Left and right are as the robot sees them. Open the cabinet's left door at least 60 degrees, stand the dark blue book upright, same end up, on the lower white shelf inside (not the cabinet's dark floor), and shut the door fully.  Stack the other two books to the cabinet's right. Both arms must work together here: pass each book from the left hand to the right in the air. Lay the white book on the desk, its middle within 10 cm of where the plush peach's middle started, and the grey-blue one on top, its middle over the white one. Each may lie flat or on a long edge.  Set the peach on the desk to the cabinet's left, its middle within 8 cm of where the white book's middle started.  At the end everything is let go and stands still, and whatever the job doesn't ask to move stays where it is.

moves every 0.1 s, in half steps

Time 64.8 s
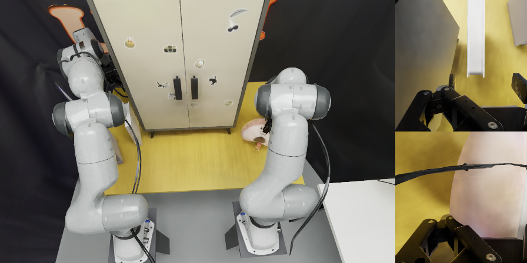C561 R589802419470595491464480409064e568651359 L388752446525592471405518476075e408662355

R494494494 L496504508
R498494498 L494500502
R500496502 L496496500
L498496498
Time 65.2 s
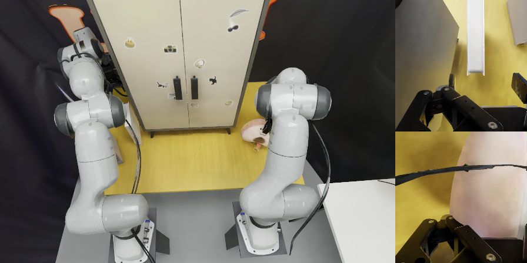C561 R589802418470595491464480409064e568650358 L388752447525592470405518477075e408665356

L496500498
hold
hold
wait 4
R489498489 L504510498
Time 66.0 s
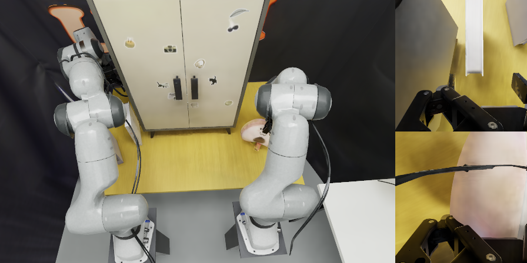C561 R589801418470595491464480409064e568649357 L387752447525592470404518476075e408665356

R479496479502502502490 L510522495
R462494464504506502490 L517540489
R455494455506506502490 L521550485
R449494449506506502490 L521556483
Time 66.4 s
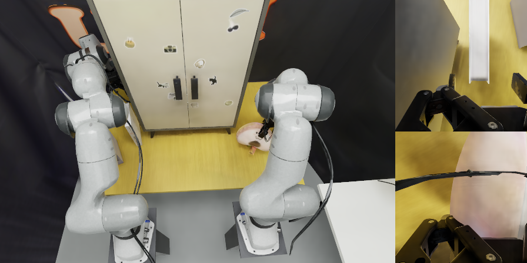C561 R582800412467594494461481410064e567645354 L390759445525592469405518476075e409664355

R451494453506506502490 L519556483
R453494455506506502490 L513552485
R451494455506506500490 L509548485
R447496455504504498490 L505544484
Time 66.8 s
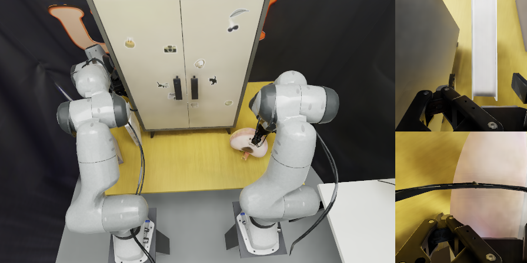C561 R571799402465594499458483411064e565640348 L393771441524592469404518476075e411663355

R444498457504502496490 L505544486
R442502464502500494490 L505536488
R442504466502500492490 L502532492
R440506470501500490490 L500516496502500500460
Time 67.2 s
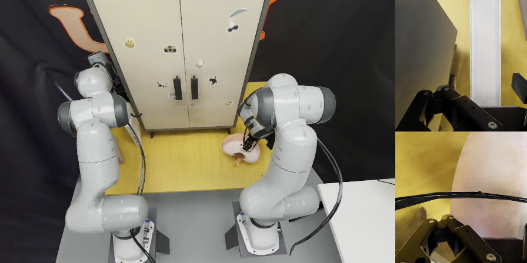C561 R559799393468595500457486411064e561636344 L394779438524592469404518476075e411663356

R440506470499498490490 L500506500502500500460
R438506470497498490490 L502500500500500500460
R440504472498500492490 L502500500500500500460
R440504472498500492490 L500502500500500500460
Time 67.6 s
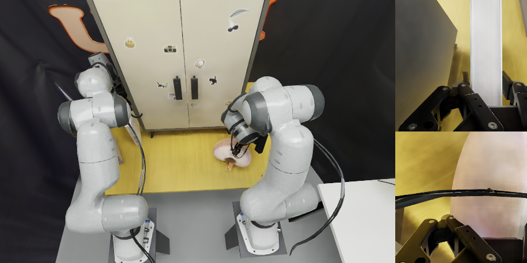C561 R544800386475597498457488410064e553636343 L394779438524592470404517477041e412663356

R439506474496500494490 L498502500500500500460
R437506476494500496490 L500504500500500500461
R437506474494500496490 L502504500500500498461
R440506472494500496490 L496490500500500498461
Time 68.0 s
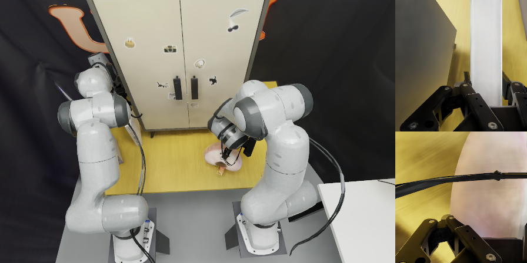C561 R530801380477597495457485411064e546636341 L394779438524592470404517477039e412662355

R437506474494500496490 L492476498
R439516476494500496490 L487452485
R443526479494500496490 L484440471500498500464
R461544486 L485444451500498500464
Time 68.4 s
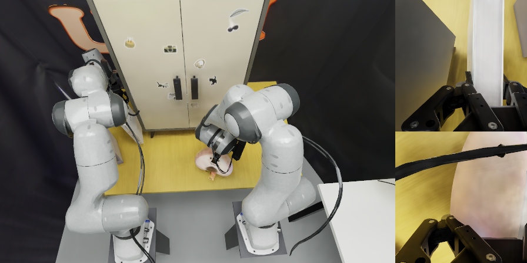C561 R518805374479597490457482411063e540639342 L391770434525592470405518476036e411656351

R474554494 L491458441500498498464
R492550500 L498476434
R496540504 L498480432500498498490
R498518506500500500524 L500480430
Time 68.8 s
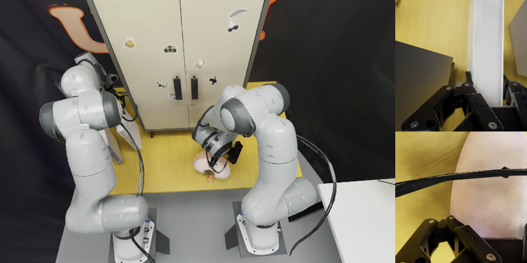C561 R516813374479597490457482411063e538646350 L391765421527592470405520474036e412645342

R496506504500500500524 L500478432502498498490
R498504504500500498524 L502478434
R500504502500500498517 L502480432502498498490
R502502500500500498507 L506478434504500496490
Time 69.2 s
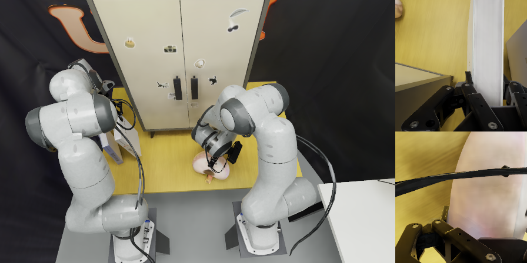C561 R515813374480597490457482411088e538646350 L392761409529591472406522473036e413636333

L512476435506502496490
R504486500 L520474437510504495490
R506472502 L526474439512508495490
R510446503 L535474446516512493490
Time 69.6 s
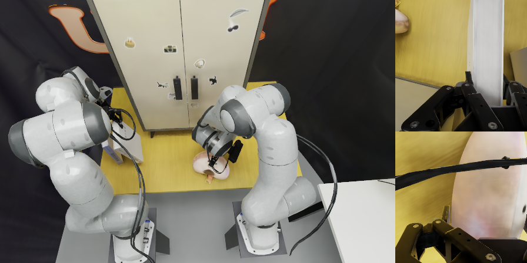C561 R516810375480598491457483411087e538643346 L396755394532592477406528480036e414627317

R512432503 L545472453519514491490
R514426503498496504500 L554472465523518489490
R512428503498494506500 L556474471525520489490
R514430505500492508500 L561476482525522489490
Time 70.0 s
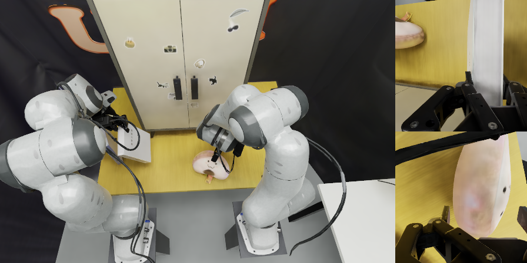C561 R519795376478597490461481410087e543632333 L408750387536592487407537499036e416621301

R512430503500488508500 L563476488527524490490
R506430500497484512500 L564476494527524490490
R508428502497482516500 L563476490527522490490
R510428505499480518500 L565474490527524490490
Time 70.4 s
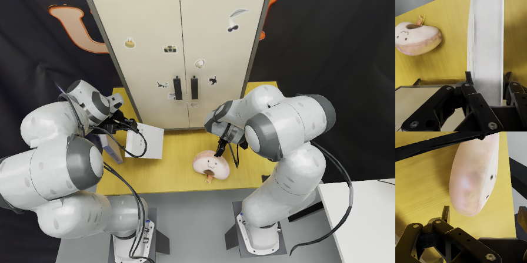C561 R520780377470594486474478406087e551624321 L421745385542591498412541524036e418619289

R508428504499480518500 L565474492527524490490
R504430502501480518488 L566474494523524491490
R504430504503482518488 L564476494522526493490
R506430504505486518490 L564472496522526495490
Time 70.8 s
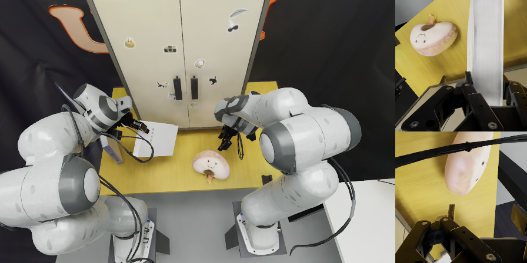C561 R521766378460590483490477403075e558621310 L435740383547588504422539548036e418619279

R506428504505488518500 L564472494520526495490
R506428504507490516500 L564474494518526497490
R506428504507492516500 L564474498518526497490
R504428504509494517500 L564474498518526499490
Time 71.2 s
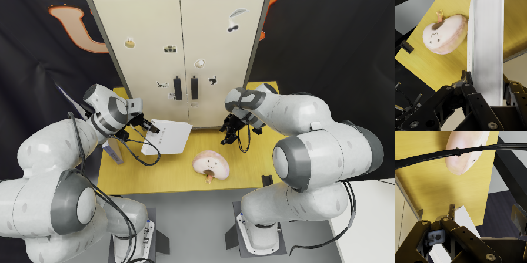C561 R522751380450585484499482402074e564619298 L449734382550587506435532568036e417620273

R506430504509496517500 L564472498516526499490
R506430504511496517500 L564472498516526501490
R504430504511496517500 L564472500516528501490
R504428504511498519500 L564470500514528503490
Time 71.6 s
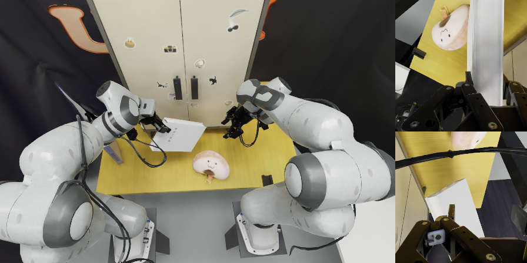C561 R523736381441580490503490401074e568620287 L463729381550587506451523584036e417620271

R504428504509496519500 L564470500512526505490
R504430504509496517500 L562470500512528507490
R504430506509496517500 L562472500512528507490
R502444504509496515500 L562472502512526507490
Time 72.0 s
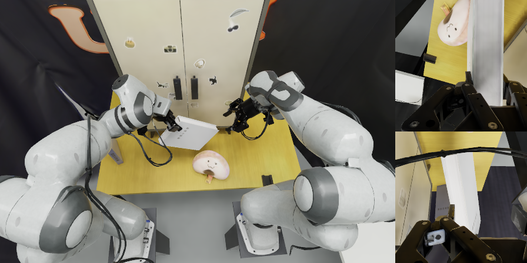C561 R524722383432573493507497400074e571621279 L476723380546588504469512594036e417620271

R502460502505498510500 L558474501512524507490
R500482500 L538482502508516504490
R498492500 L526486504506512502490
R498496498 L526488504506514502490
